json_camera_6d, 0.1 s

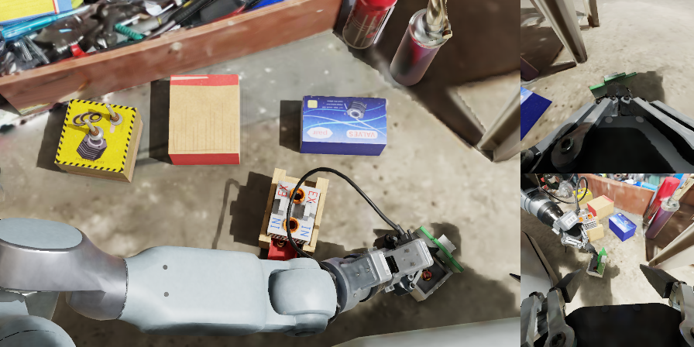R 383 105 936, -59 -20 78, 55 -81 21, 96. L 281 124 1048, 77 -14 62, 36 90 -24, 0. Camera 1177, 0 -26 -97
{"right": {"position": [0.383, 0.105, 0.936], "rotation": [-0.588, -0.558, -0.585, 0.553, -0.806, 0.213], "gripper": 0.096}, "left": {"position": [0.281, 0.124, 1.048], "rotation": [0.526, -0.410, -0.745, 0.361, 0.901, -0.241], "gripper": 0.000}}

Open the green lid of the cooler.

{"right": {"position": [0.384, 0.105, 0.936], "rotation": [-0.589, -0.557, -0.585, 0.552, -0.807, 0.213], "gripper": 0.097}, "left": {"position": [0.290, 0.114, 1.049], "rotation": [0.530, -0.410, -0.742, 0.363, 0.901, -0.238], "gripper": 0.000}}
